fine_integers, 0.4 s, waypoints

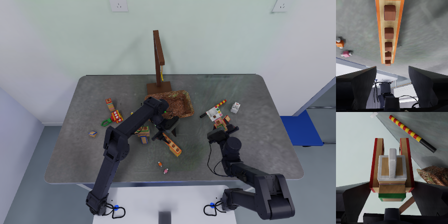R 363 -300 153, 99 -1 -14, -10 68 -73, 63. L 307 -41 98, -42 -48 -77, 71 -71 6, 50. Camera -92 -8 955, 56 -2 -83, -3 -100 1
36338,-29965,15323,-6989,16082,-6153,6313,30695,-4111,9802,25030,10046,-8607,5040

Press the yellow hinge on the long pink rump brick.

36341,-29950,15323,-6992,16085,-6148,2176,29046,-5138,7517,25031,9460,-10162,4984
